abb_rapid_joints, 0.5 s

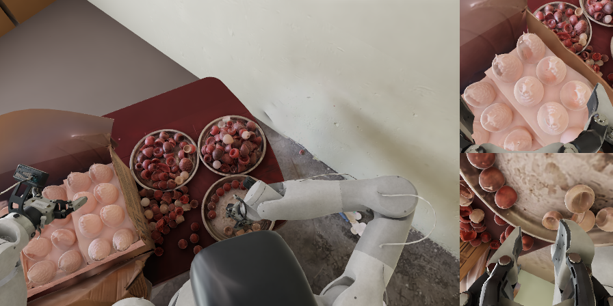R joints 14 -55 -26 -121 132 42 -30, 307 -5 73, 7 37 -93, -55 -76 -34, 34. L joints 128 -29 -162 -118 -7 -19 -76, 360 439 342, 75 -30 -58, -39 -92 -2, 126. Camera 43 17 1169, 42 -3 -91, -9 -100 -1
T_ROB_R: MoveAbsJ [14.4,-55.3,-25.9,-121.1,131.7,41.9,-30.4], vmax, fine, tool0;
T_ROB_R: g_MoveTo 34.1;
T_ROB_L: MoveAbsJ [127.9,-29.5,-162.3,-118.2,-7.3,-18.6,-75.6], vmax, fine, tool0;
T_ROB_L: g_MoveTo 126.2;

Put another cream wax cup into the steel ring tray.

T_ROB_R: MoveAbsJ [11.5,-65.8,-24.7,-116.3,110.2,40.4,-18.9], vmax, fine, tool0;
T_ROB_R: g_MoveTo 33.8;
